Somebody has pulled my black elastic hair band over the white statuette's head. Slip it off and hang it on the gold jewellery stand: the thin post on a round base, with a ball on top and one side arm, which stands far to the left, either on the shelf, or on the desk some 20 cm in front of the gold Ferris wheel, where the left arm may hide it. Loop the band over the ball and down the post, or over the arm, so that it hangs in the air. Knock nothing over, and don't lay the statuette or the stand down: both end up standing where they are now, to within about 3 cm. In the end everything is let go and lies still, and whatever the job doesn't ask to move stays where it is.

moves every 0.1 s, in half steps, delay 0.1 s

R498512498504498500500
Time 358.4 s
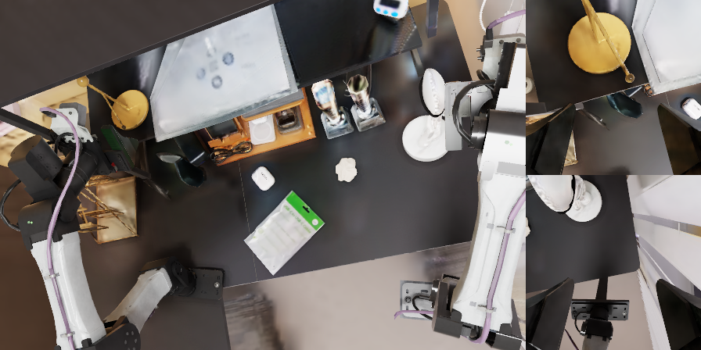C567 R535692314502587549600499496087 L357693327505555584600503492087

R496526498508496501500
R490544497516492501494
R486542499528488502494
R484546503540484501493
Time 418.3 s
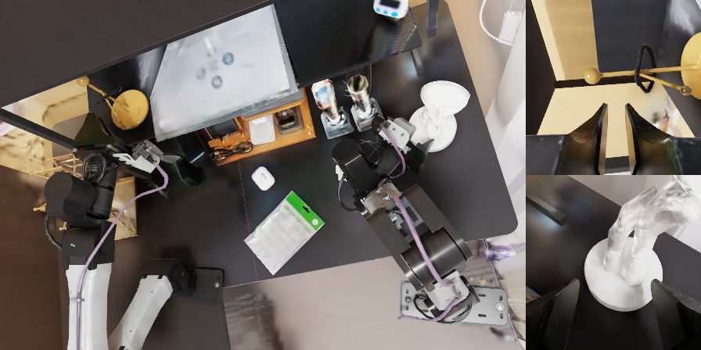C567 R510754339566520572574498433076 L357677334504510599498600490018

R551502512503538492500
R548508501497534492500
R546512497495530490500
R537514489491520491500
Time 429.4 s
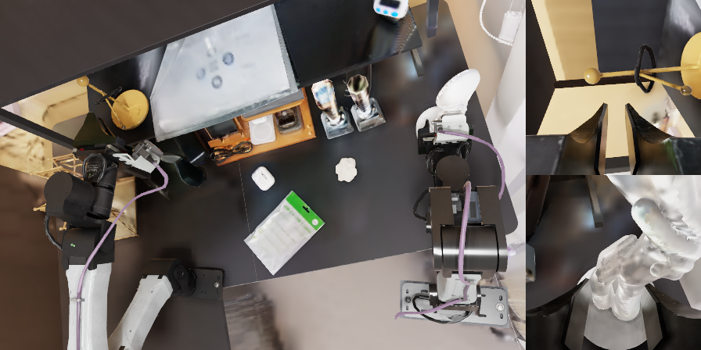C567 R521754343497516599600501502051 L357677334504510599498600490018

R461490481504454502490
R461490481504454504490
R461490483504454504490
R463490485504454504490
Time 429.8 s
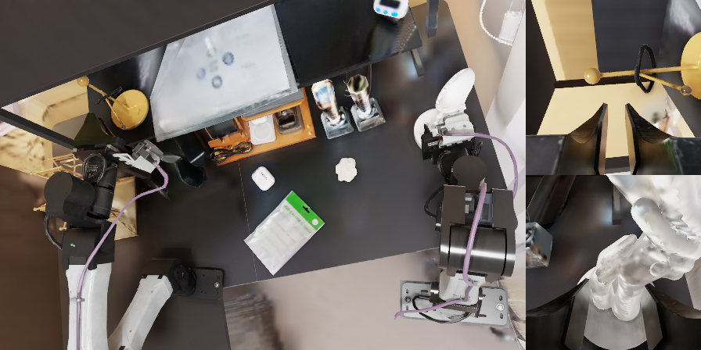C567 R519753341479516596598501521051 L357677334504510599498600490018

R463492487504456504490
R463496487502456504490
R463496489502456504490
R465498487502458504490
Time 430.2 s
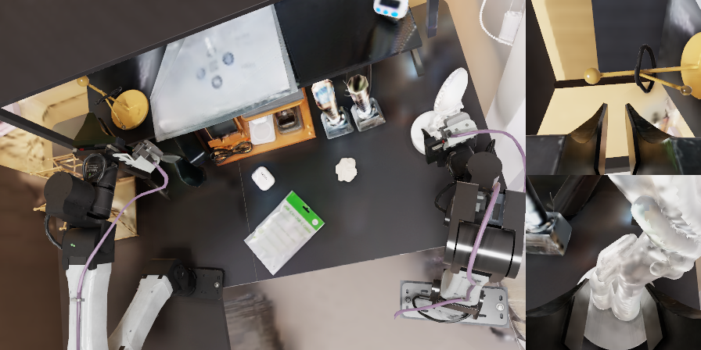C567 R517753340462516591592501539051 L357677334504510599498600490018

R467500486502458506490
R469502484500462506490
R473502486500464504490
R475502486500474504490
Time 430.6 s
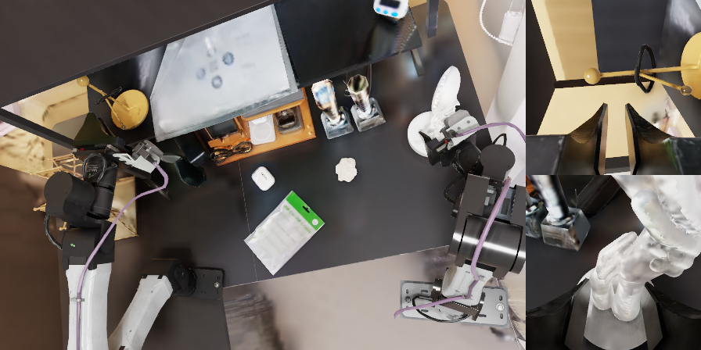C567 R515753340446514583584501554051 L357677334504510599498600490018

R479502487498484504490
R481502489498490504490
R485502491498494504490
R485502491498494504490
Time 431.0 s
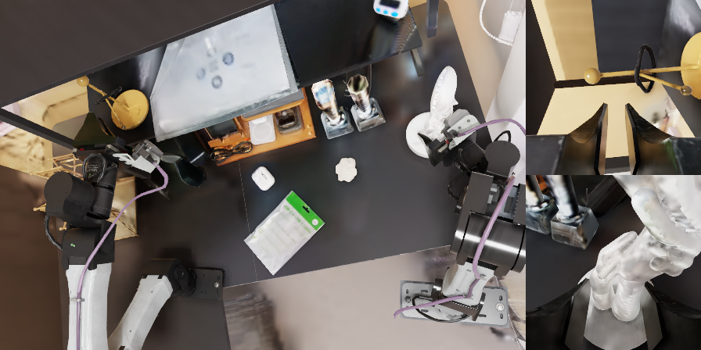C567 R514753340441514580580500559051 L357677334504510599498600490018

R485502491498494504490
R487502491498496504490
R489502493
R491502493
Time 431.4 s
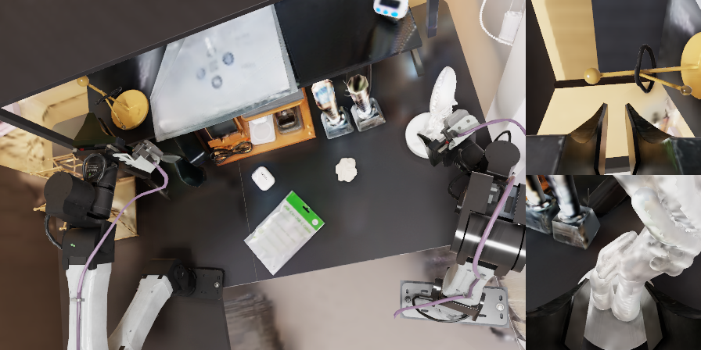C567 R514753339440514579580500560051 L357677334504510599498600490018

R491502493498496504532
R491502493498498504532
R494498494500498502524
R500480506508502497500
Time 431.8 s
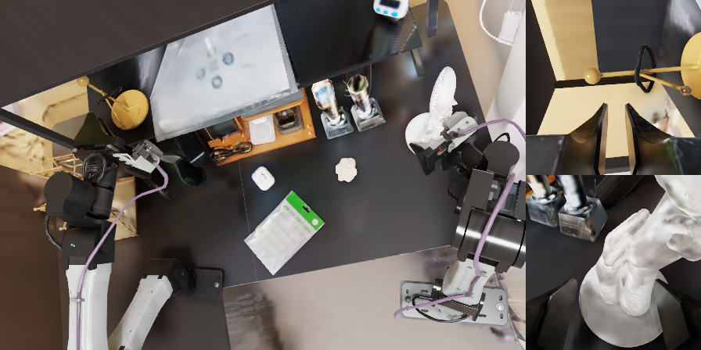C567 R513757337438516577578507562081 L357677334504510599498600490018

R505474512512502497500
R505474512512502495500
R505474512512502495500
R512474503512506493500
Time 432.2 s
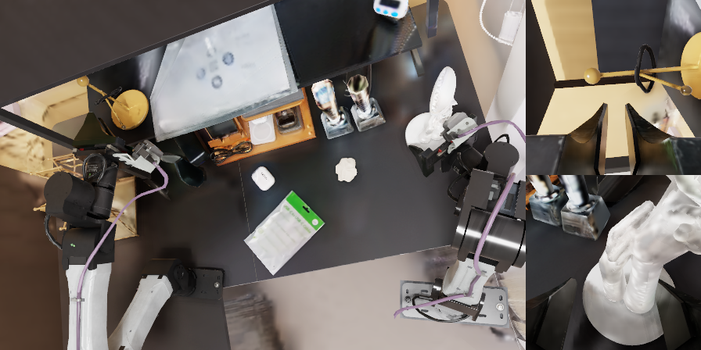C567 R512757337438517577578508562082 L357677334504510599498600490018

R520474495509508491500
R529478480503514490500
R536486469499516490500
R542496465491520489500
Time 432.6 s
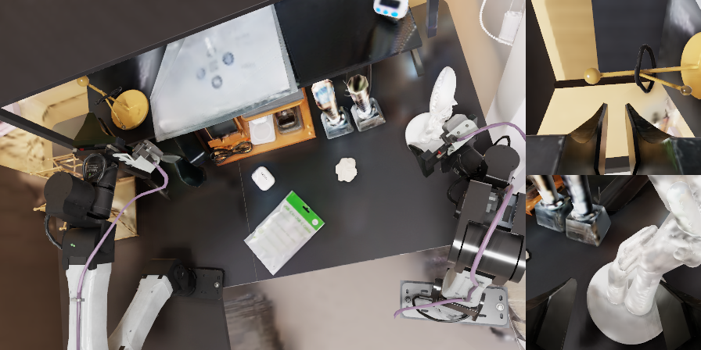C567 R513752335439514578579503561082 L357677334504510599498600490018

R542506465485522489500
R534510467481522491500
R532516468477524492500
R532520468475524492500
